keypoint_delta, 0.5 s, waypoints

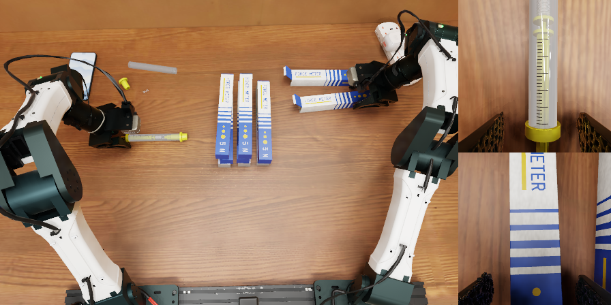R 329 765 430, -50 86 2, -10 -8 99, 58. L -280 781 324, 42 91 1, 2 0 -100, 50. Camera 801, -1 94 34, 100 1 0

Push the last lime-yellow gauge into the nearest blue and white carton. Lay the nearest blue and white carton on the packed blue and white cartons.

R499516503502500501504504488 L500502501499501515501501484
